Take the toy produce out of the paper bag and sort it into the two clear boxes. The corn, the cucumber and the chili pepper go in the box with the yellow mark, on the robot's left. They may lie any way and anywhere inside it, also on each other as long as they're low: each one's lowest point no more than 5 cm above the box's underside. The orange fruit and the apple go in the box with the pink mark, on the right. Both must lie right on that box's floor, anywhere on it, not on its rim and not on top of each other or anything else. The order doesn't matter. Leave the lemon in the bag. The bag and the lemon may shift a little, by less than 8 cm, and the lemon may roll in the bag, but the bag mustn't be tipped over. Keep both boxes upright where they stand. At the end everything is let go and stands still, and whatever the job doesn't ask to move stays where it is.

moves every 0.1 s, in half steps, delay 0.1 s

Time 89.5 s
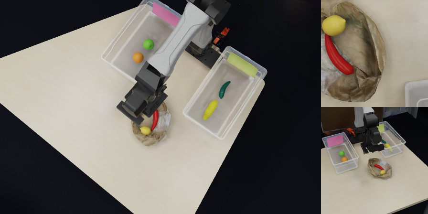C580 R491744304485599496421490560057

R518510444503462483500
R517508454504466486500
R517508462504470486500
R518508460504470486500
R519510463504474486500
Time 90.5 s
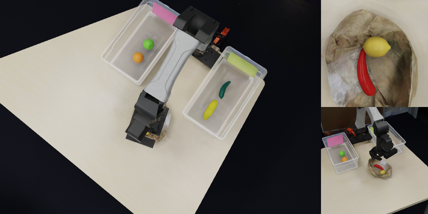C580 R492750291494600497405495531057

R517510475502484489500
R518504480502488489500
R516500484501492491500
R515498486501494491500
R516498488501494491500
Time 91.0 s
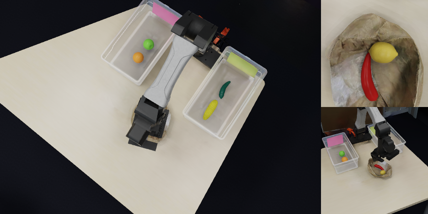C580 R492751290496600497403497525057

R516498488501496491500
R516498488501496491500
R515498490501496494500
R512500495
R508500502
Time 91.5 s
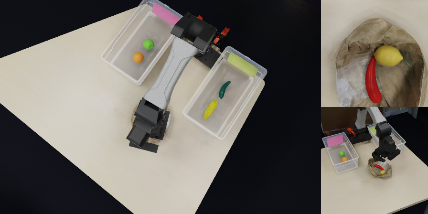C580 R494751288498600497403499524057

hold
hold
hold
hold
hold
R492520493495494497475
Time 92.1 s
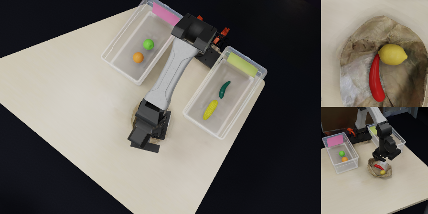C580 R495751288500600498403500523057

R487538486492486493475
R488558484492478491487
R488570484490474490508
R492572493492478491500
R498566496494484494500
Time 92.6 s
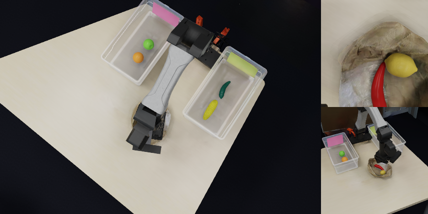C580 R494758287506600497401506513031

R496550495495490497500
R495544493493494500500
R496540491493496500500
R497540494
R499540495
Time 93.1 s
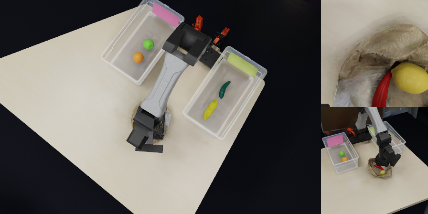C580 R495765287510599497401510506031

R498532496
R498530496
R496530495
R498532496
R498532499
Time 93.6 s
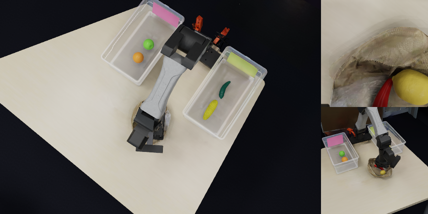C580 R495768287509599496401510506031

R498526499
R497520498
R497516498
R498516499
R498514499
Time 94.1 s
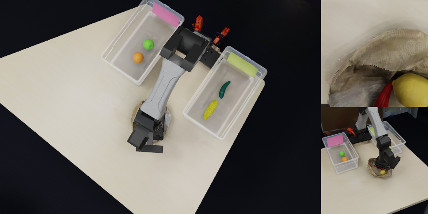C580 R495770287509599496401510506031

R498514499
R498512499
R498508499
R498504499
hold
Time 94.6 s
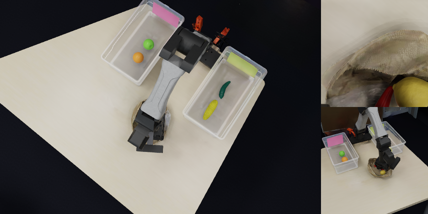C580 R495772287509599495401509506031

hold
R500502500500502500493
R500502500500502500493
R500502500500502500487
R502500501500502500488
R502500501500502500493
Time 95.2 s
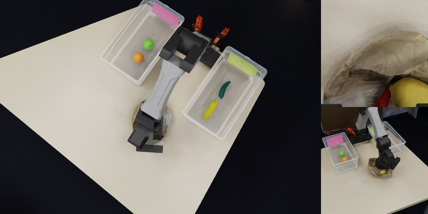C580 R494772286509599495401509506019

R503500502500500500489
R503500502500500500490
R503500502500500500494
R502500501500502500494
R502500501500502500494
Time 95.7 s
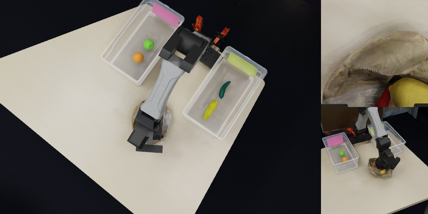C580 R494772286509599495401509506016

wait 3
R505478512504500498490
R509454521507500495490
R507420520506502497490
R504388514500502500490
R520358514492508507490
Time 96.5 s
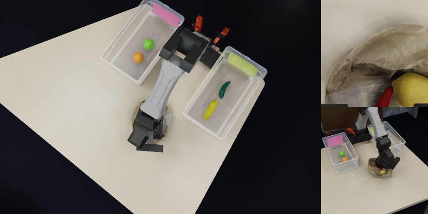C580 R496770288511599498401511506016

R537344519482514511490
R560362532484518512490
R581398549492518507490
R590432556499516502490
R587450561502518501490
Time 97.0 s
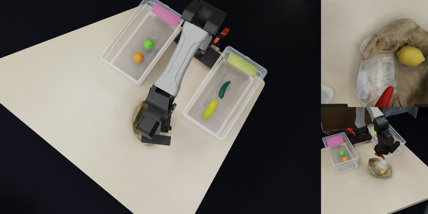C580 R504748291503599484401505511016

R582452561500520504490
R579450559498522508490
R579456559497522510490
R575464562497524510490
R573470565498524511490
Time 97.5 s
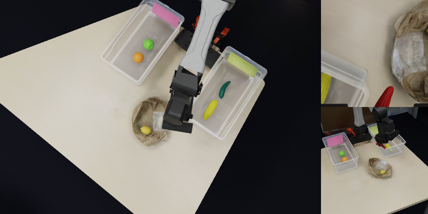C580 R521742298500598478402504518016

R572476564498526511490
R573480562496528511490
R566484561496528511490
R565490560496530511490
R562494556493530512490
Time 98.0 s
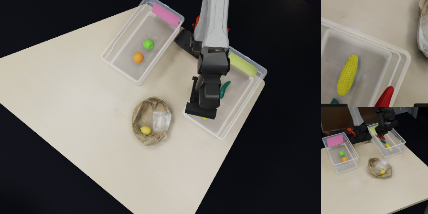C580 R538740306495596473403502523016

R560498555491532511490
R558504552491532508490
R556508546489534507490
R557512542487534506490
R534506529490532506490
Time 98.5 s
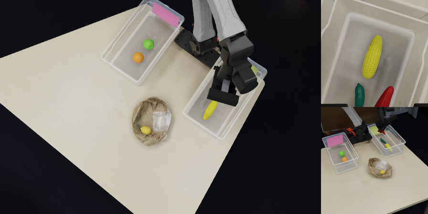C580 R556743315491594468404501528016

R528514523488534505490
R530524520488534505490
R545538526488528505490
R539528516487524502490
R533534503485526498490
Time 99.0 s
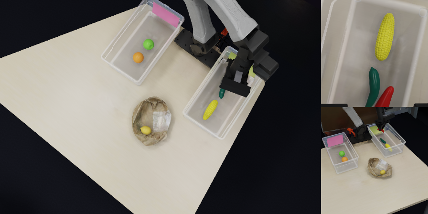C580 R565748321486593467407499536016

R532544497485524498490
R530556501487520499490
R525540496488516497490
R516528488486514496490
R509522484486510496490
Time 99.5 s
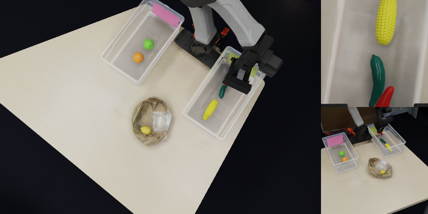C580 R569760325481593467410498544016

R500526488488506500490
R496524491492504502490
R500516488492504502490
R504506486491502499490
R504504486489502498490
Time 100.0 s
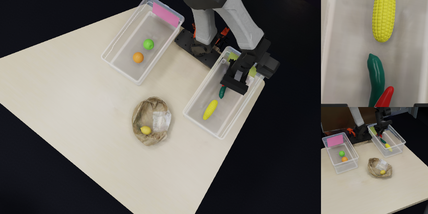C580 R569766325479592467411496546016

R503506488489502498490
R501508487491502499490
R501510487491502499490
R504506486491502499490
R503500488491502499490
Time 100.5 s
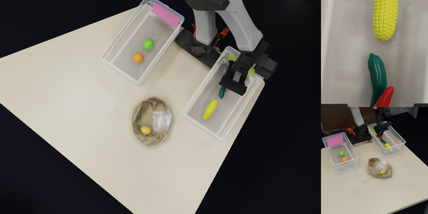C580 R569769325480592467411497546016

R503494488491502499490
R503492488491502499490
R500492488492502502490
R499492490492502502490
R499492490495502501490
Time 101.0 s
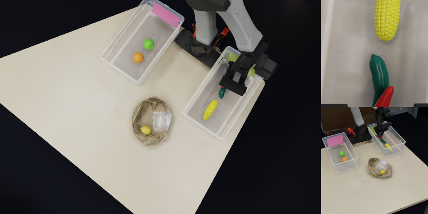C580 R569769325480592466411498546016

R500494493
R500494496
R502494497
R502494497
R503494499
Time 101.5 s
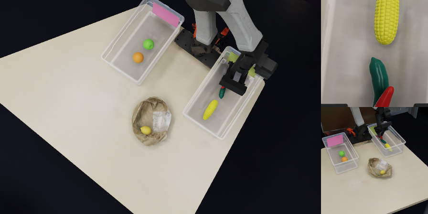C580 R569769324479591464412498547016

R503494499
R503496499
R503496499
hold
hold
hold
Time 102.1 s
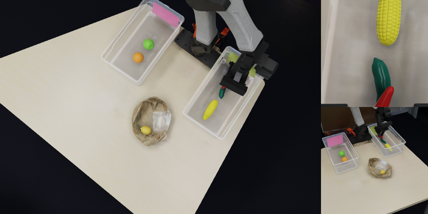C580 R569769323480591464412499547016

hold
hold
hold
hold
hold
R500500500500500500518
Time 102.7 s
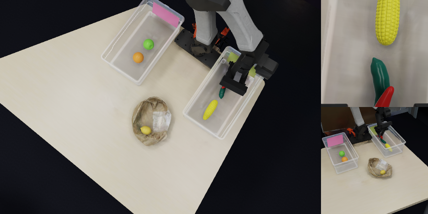C580 R569769323479591464412498547016

R500500500500500500518
R500500500500500500516
hold
hold
hold
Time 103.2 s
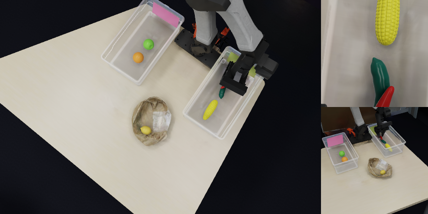C580 R569769324479591464412498547033

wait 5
R489482507502500504500
R478464515506500510500
R478434515506500510500
R478416515506500510500
R482400511503500506500
R485390510503500506500
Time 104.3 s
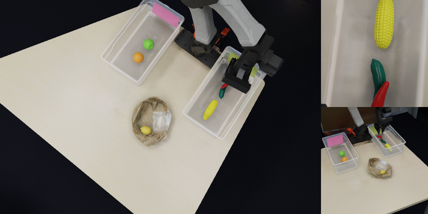C580 R569757323479591464412498547033

R489398507502500504500
R493408505501500503500
R485432510503500506500
R481450512505500507500
R480474514506500510500
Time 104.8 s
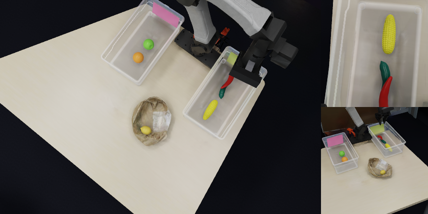C580 R571737322483591462412503547033

R482492511504500509500
R486500508503500506500
R493502505
R495502504
R496502502
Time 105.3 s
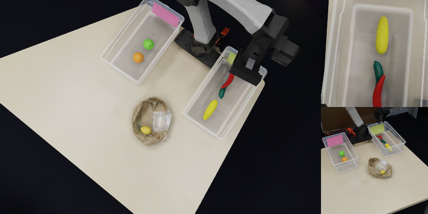C580 R569734323480591463412500547033

hold
hold
hold
hold
hold
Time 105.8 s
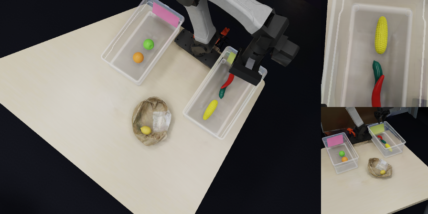C580 R569734323480591464412499547033

hold
hold
hold
hold
hold
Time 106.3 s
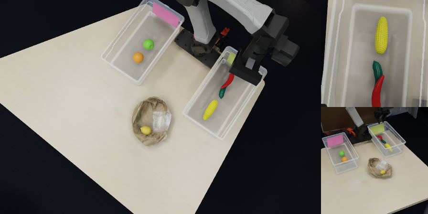C580 R569734323480591463412499547033

hold
hold
hold
hold
hold
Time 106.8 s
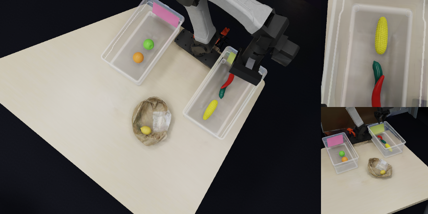C580 R569734323480591463412499547033

done
